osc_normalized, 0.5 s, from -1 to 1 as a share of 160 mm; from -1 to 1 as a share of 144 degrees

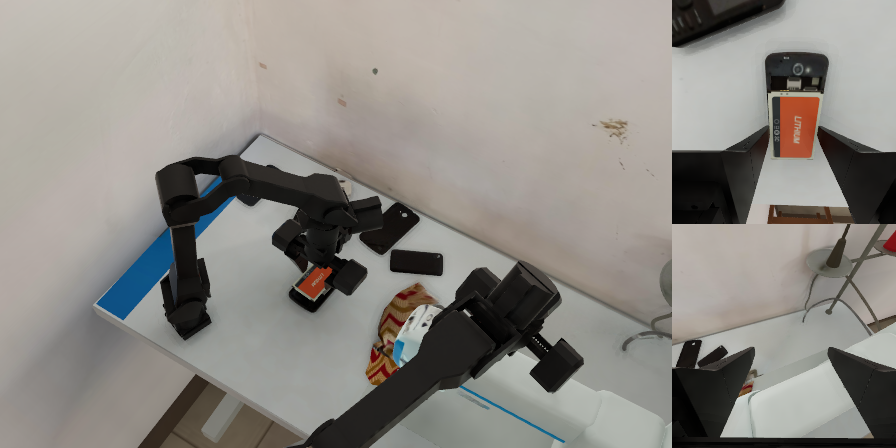R 352 -240 285, 75 -4 -66, -3 -100 2, 86. L 238 135 42, -10 4 -99, 24 -97 -6, 52. Camera -138 -379 1133, 37 44 -82, 77 -63 0

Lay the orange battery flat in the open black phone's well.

[0.000, 0.000, 0.000, 0.000, 0.000, 0.000, -1.00, 0.051, 0.017, -0.052, 0.003, 0.005, 0.000, -0.12]
